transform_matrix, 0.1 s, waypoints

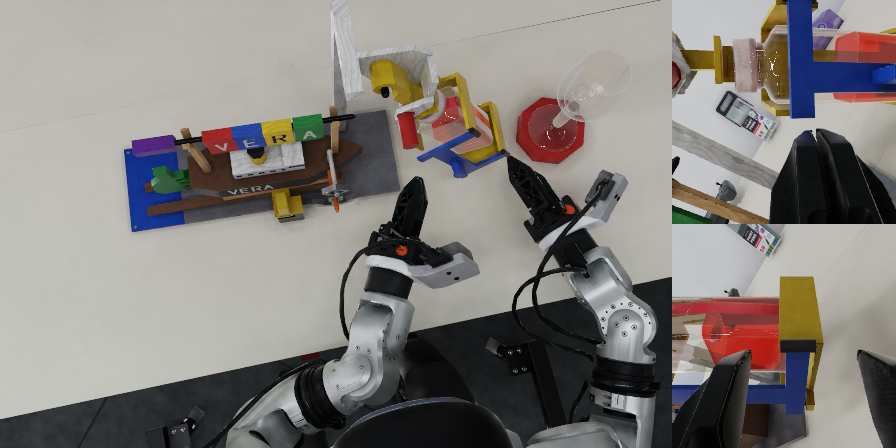R 310 -228 103, 95 24 -19, -4 -52 -85, 49. L 298 -86 159, 88 -47 -4, -32 -51 -80, 0. Camera 142 39 844, 19 -4 -98, -19 -98 0
right matrix: 0.306 -0.040 0.951 0.310 -0.820 -0.519 0.242 -0.228 0.484 -0.854 -0.192 0.103; gripper: 0.049
left matrix: -0.356 -0.316 0.879 0.298 -0.717 -0.511 -0.474 -0.086 0.599 -0.799 -0.045 0.159; gripper: 0.000

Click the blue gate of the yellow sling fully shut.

right matrix: 0.305 -0.043 0.951 0.310 -0.818 -0.524 0.239 -0.228 0.488 -0.851 -0.195 0.103; gripper: 0.050
left matrix: -0.379 -0.310 0.872 0.295 -0.706 -0.513 -0.489 -0.099 0.599 -0.801 -0.025 0.166
